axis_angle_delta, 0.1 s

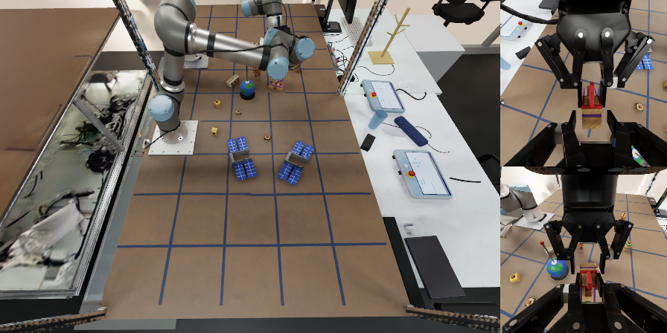R 588 -111 279, -20 69 -69, 96 27 -1, 31. L 579 -84 264, 12 -46 -88, -96 -28 1, 55. Camera 434 -1131 991, -1 49 -87, 100 -1 -1

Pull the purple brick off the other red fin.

right position: 0.0 0.0 0.0; gripper: 0.0
left position: 0.0 0.0 0.0; rotation: 0.34 0.93 -0.15 0.1; gripper: 5.2
